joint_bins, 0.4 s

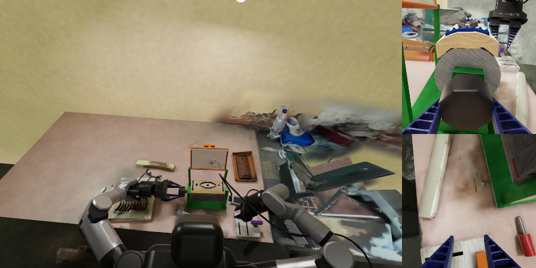R joints 65 -112 -82 -122 50 -65 42, 293 -223 99, 7 50 -86, 99 -17 -2, 36. L joints 93 152 69 -78 33 -71 37, 405 73 106, 0 -100 0, -100 0 10, 54. Camera -91 -22 1077, 70 -1 -71, 2 -100 3

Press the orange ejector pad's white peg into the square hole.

133 131 132 149 122 114 88 88 128 128 128 128 128 128 128 73
